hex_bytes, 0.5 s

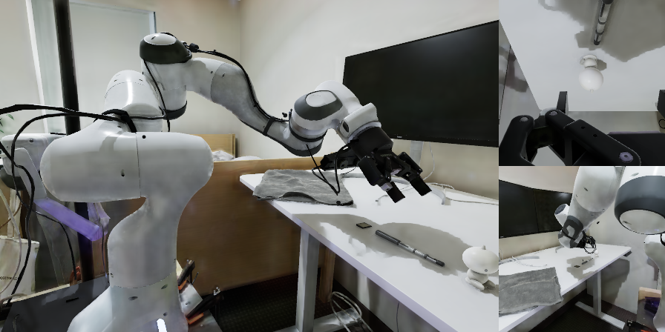R 330 149 462, 35 67 -65, 88 -1 47, 87. Camera 261, 0 19 98, 100 -1 0

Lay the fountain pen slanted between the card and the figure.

done
